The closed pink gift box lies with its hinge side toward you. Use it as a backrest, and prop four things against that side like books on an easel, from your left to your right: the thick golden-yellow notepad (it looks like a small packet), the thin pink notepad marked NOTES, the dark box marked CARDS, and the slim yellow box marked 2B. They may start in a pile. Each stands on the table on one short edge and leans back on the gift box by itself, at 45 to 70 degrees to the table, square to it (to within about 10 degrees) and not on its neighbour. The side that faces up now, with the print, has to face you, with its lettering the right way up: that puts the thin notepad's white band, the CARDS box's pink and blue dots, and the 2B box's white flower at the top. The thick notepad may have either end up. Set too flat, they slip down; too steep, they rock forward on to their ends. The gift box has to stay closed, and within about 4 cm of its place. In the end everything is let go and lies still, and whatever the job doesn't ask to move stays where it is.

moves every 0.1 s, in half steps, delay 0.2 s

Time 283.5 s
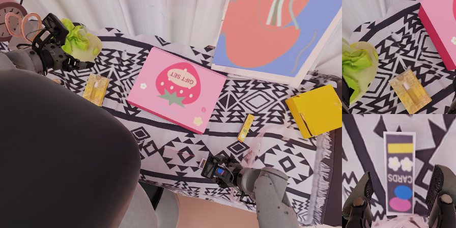C578 R541744252453585522541499591067e567653168 L433692346562557554566498425121e374680240

R500526500
R501512502500500500460
R498504501500500500460
R498500501500500500460
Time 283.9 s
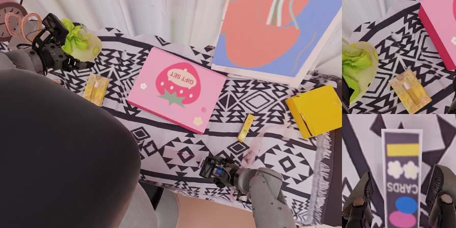C578 R540750251452585521541500591055e567654170 L433692346562557554566498425121e374680240

R498500501500500500461
R498500501500500500461
R498500501500500500461
R498486501
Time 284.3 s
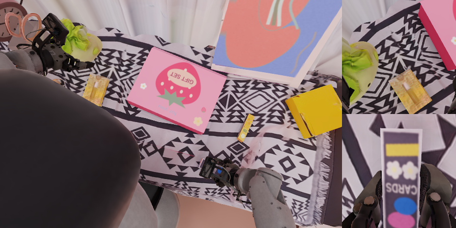C578 R540750252452585522541500591040e567654170 L433692346562557554566498425121e374680240

R498470501
R503442501
R504422500e521444488
R507446500e517456493
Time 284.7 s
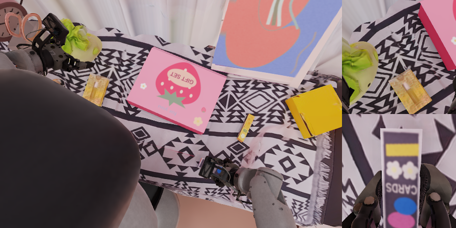C578 R539744252452585521542501591040e568651169 L433692346562557554566498425121e374680240

R511482498
R503500498
hold
hold
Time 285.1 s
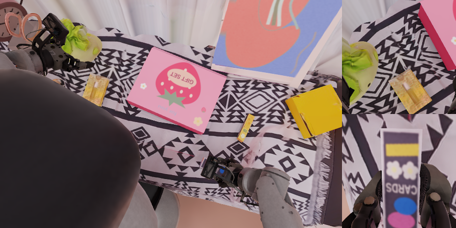C578 R540737252452585522541500591040e570647169 L433692346562557554566498425121e374680240

hold
R492494507497486490490
R483490515493472483490
R468484528496466481490
R471488529498464480490
R473490525498464480490
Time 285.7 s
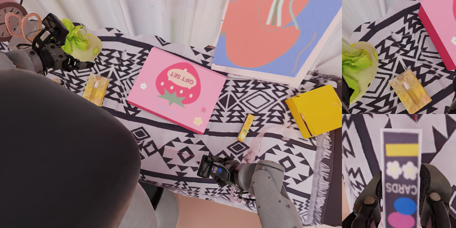C578 R536737254460591509525501597040e572646176 L433692346562557554566498425121e374680240

R477490525498464478490
R476492526498464478490
R472492528501464478490
R474494527503464477490
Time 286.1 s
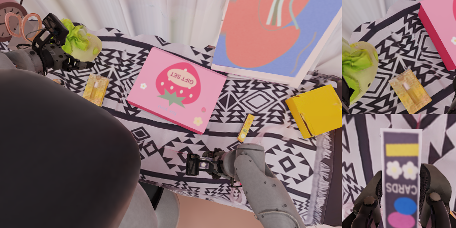C578 R533736257471596500504501600040e575644188 L433692346562557554566498425121e374680240

R472496523501464478490
R470496524504464479490e497478578
R471496526507462480490
R473496525507462480490
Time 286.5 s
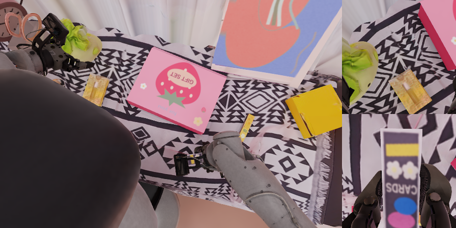C578 R528735261487599496480501598040e575641203 L433692346562557554566498425121e374680240

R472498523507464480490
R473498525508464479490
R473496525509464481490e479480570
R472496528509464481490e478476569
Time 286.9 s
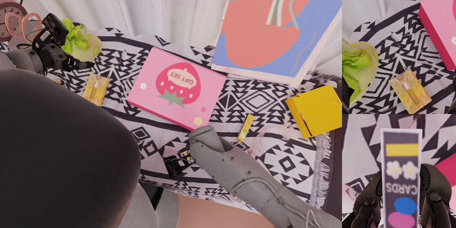C578 R523735266503600501457501590040e573638216 L433692346562557554566498425121e374680240

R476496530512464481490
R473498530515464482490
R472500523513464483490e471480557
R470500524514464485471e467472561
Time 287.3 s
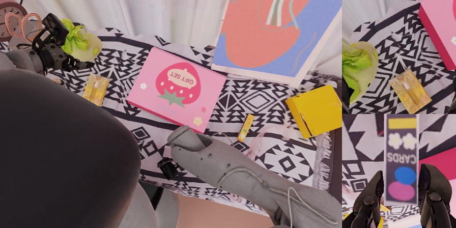C578 R519734272515598512436500577030e568635227 L433692346562557554566498425121e374680240

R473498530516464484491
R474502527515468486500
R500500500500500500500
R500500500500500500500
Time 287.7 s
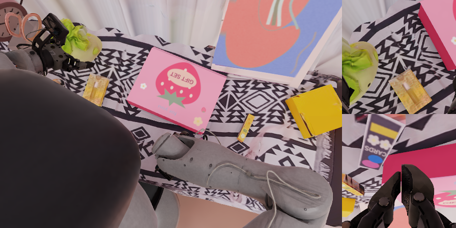C578 R514734278521594527420500560000e564633235 L433692346562557554566498425121e374680240

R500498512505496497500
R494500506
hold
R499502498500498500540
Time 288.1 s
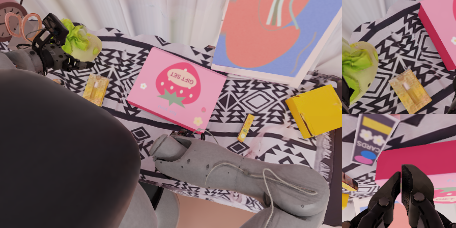C578 R514734279521594527420500560000e563633236 L433692346562557554566498425121e374680240

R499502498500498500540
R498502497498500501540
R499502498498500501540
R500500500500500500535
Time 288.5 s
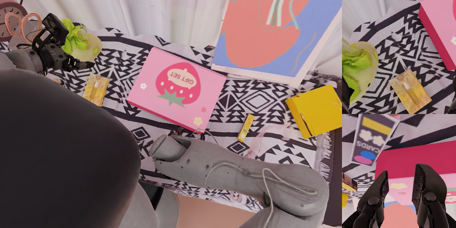C578 R514734278521594527420500560048e563633236 L433692346562557554566498425121e374680240

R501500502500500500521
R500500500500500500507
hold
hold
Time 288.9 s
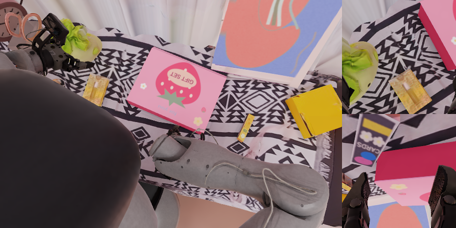C578 R514734278521594527420500560076e563633236 L433692346562557554566498425121e374680240

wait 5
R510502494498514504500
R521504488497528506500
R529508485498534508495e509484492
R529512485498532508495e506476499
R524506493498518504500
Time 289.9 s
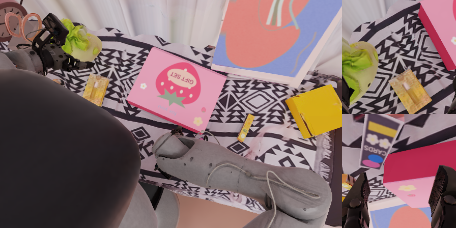C578 R517736276520596521432498574074e565633234 L433692346562557554566498425121e374680240

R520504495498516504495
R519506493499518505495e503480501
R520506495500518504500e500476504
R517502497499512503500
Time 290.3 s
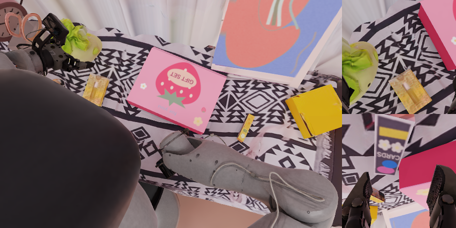C578 R520737274519597518442497581068e566630234 L433692346562557554566498425121e374680240

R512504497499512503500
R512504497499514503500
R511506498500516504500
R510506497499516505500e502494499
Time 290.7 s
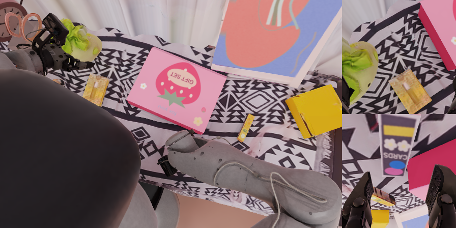C578 R523738273519597516449496586068e566628233 L433692346562557554566498425121e374680240

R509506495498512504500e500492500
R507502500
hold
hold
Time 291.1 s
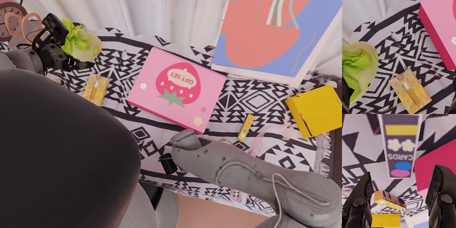C578 R524739272517598513456496590068e567628233 L433692346562557554566498425121e374680240

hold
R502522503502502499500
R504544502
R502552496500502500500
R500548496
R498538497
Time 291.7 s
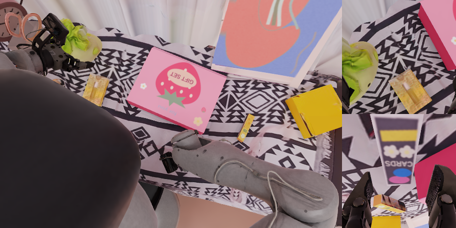C578 R525746273518597515458494590068e565632234 L433692346562557554566498425121e374680240

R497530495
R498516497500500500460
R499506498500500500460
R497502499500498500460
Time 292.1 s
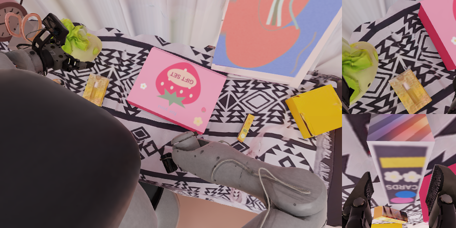C578 R525751273518597514458495591055e564635234 L433692346562557554566498425121e374680240

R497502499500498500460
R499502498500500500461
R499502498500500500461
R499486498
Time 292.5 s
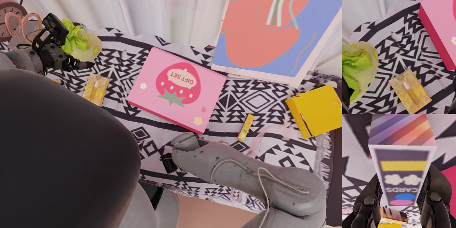C578 R525751273518597515458494590040e564635234 L433692346562557554566498425121e374680240

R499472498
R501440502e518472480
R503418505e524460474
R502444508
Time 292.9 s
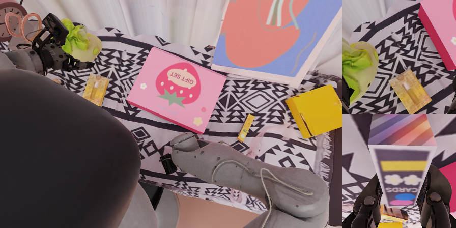C578 R525745272518597514457495590040e565633233 L433692346562557554566498425121e374680240

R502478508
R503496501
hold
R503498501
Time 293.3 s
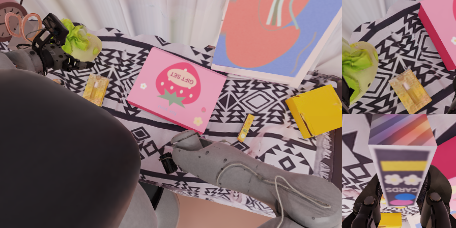C578 R525738273518597515457494590040e568628231 L433692346562557554566498425121e374680240

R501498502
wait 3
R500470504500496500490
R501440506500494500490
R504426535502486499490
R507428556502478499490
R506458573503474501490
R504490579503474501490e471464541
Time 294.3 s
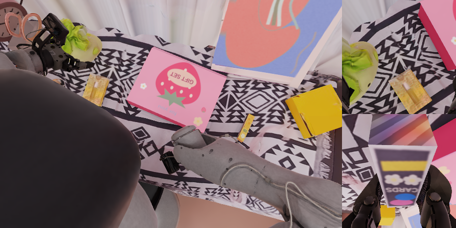C578 R525725279516597516446495584040e567620232 L433692346562557554566498425121e374680240

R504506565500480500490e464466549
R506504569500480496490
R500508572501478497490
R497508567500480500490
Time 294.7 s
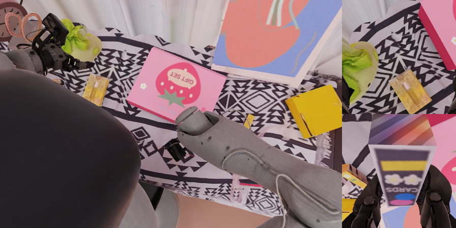C578 R526725291513598518435495576040e563615237 L433692346562557554566498425121e374680240

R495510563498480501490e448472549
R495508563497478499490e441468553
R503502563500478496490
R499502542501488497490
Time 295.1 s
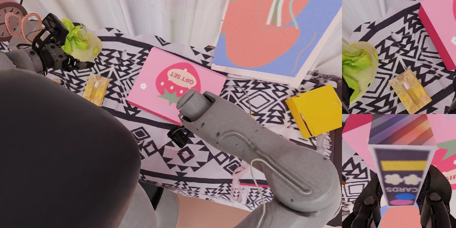C578 R524727304509598518424495565040e556613245 L433692346562557554566498425121e374680240

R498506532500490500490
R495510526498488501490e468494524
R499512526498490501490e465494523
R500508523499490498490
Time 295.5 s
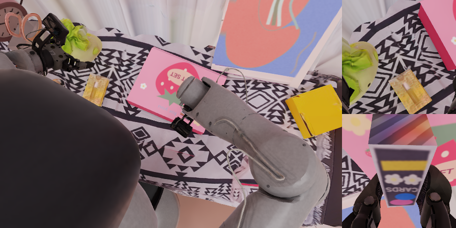C578 R524728312507598519419495558040e550611250 L433692346562557554566498425121e374680240

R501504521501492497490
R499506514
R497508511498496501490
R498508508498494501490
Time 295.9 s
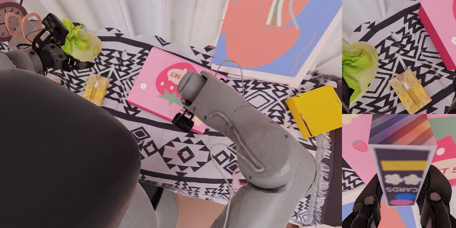C578 R524728316507598519416495554040e545611253 L433692346562557554566498425121e374680240

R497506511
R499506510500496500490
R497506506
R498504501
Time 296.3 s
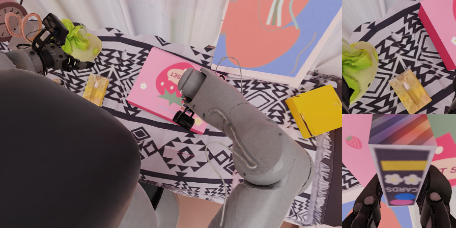C578 R524729318506598519414495552040e544612254 L433692346562557554566498425121e374680240

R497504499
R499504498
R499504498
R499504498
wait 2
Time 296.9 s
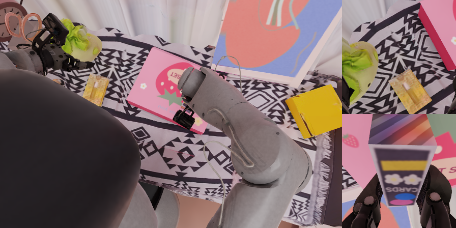C578 R524730318506598519414495551040e543612254 L433692346562557554566498425121e374680240

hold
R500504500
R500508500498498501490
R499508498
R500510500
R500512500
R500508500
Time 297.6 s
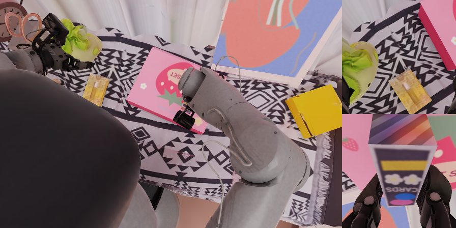C578 R524731318505598518414495550040e543613255 L433692346562557554566498425121e374680240

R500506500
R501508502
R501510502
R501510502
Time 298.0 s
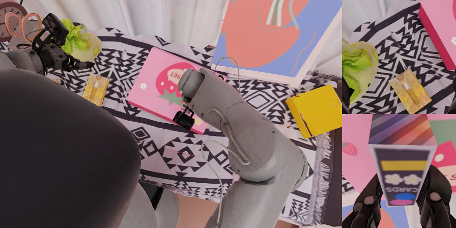C578 R523733318505598518414495550040e543614255 L433692346562557554566498425121e374680240

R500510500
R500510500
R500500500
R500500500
